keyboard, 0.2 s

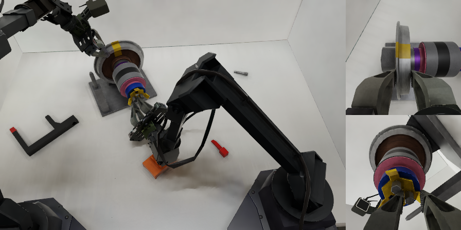R -119 620 468, -45 1 89, -64 70 -33, 19. L -220 534 609, 44 87 21, 44 -1 -90, 23. Camera 715, -1 83 56, 100 1 0

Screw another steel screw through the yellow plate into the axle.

R> d1 s2 x1 L> x23
